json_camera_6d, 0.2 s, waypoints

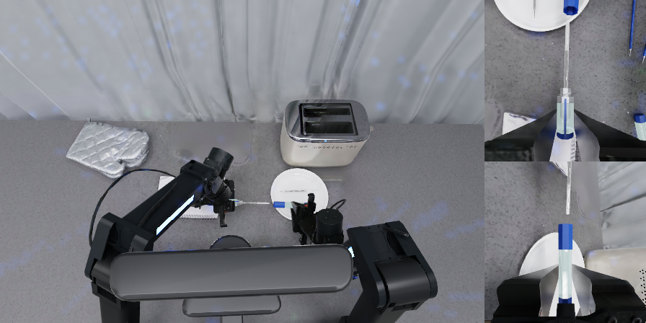R 154 135 886, -35 -41 85, 6 -91 -41, 17. L -30 120 867, 29 37 88, 4 91 -40, 18. Camera 929, -2 -47 -89
{"right": {"position": [0.154, 0.135, 0.886], "rotation": [-0.936, 0.096, -0.338, 0.056, -0.908, -0.414], "gripper": 0.017}, "left": {"position": [-0.030, 0.120, 0.867], "rotation": [0.955, -0.157, -0.253, 0.044, 0.914, -0.404], "gripper": 0.018}}

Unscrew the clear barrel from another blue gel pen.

{"right": {"position": [0.162, 0.137, 0.883], "rotation": [-0.927, 0.119, -0.356, 0.026, -0.926, -0.378], "gripper": 0.000}, "left": {"position": [-0.031, 0.122, 0.868], "rotation": [0.957, -0.158, -0.243, 0.046, 0.911, -0.410], "gripper": 0.000}}
